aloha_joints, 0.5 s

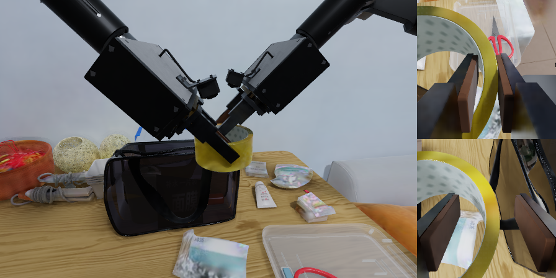R joints 37 79 6 -73 137 72 -19, 438 -11 272, -1 67 -75, 100 1 0, 37. L joints -46 82 -14 -91 -133 60 -7, 362 -22 271, 1 -71 -71, -100 -1 0, 11. Torso joints 237. Base. Camera 119 1 389, 92 1 -39, 2 -100 1
[-0.808, 1.432, -0.251, -1.589, -2.322, 1.049, -0.125, 0.15, 0.654, 1.383, 0.108, -1.276, 2.393, 1.251, -0.335, 0.49, 0.237, 0.000, 0.000, 0.000]

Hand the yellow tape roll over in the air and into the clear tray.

[-0.808, 1.432, -0.251, -1.589, -2.322, 1.049, -0.122, 0.00, 0.654, 1.385, 0.107, -1.276, 2.393, 1.251, -0.336, 0.00, 0.237, 0.000, 0.000, 0.000]
